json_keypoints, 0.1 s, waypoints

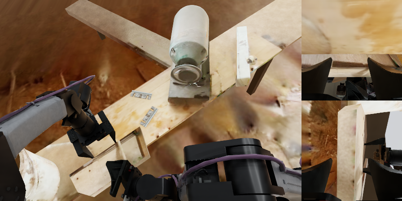R 189 171 19, 40 88 -25, 30 13 95, 87. L 279 199 30, -8 -3 -100, 35 -94 0, 85. Camera 14 -8 670, 52 1 -85, -24 -96 -15
{"right": {"points": [140.7, 65.2, 49.1, 172.8, 164.2, -31.0, 204.6, 178.0, 69.7]}, "left": {"points": [288.6, 202.7, 150.0, 296.7, 149.4, 30.7, 260.4, 247.7, 30.3]}}

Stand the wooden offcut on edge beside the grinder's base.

{"right": {"points": [141.7, 64.7, 49.2, 178.7, 166.6, -12.0, 198.3, 175.6, 50.8]}, "left": {"points": [302.6, 209.9, 149.8, 309.1, 156.5, 30.2, 272.5, 255.5, 30.6]}}
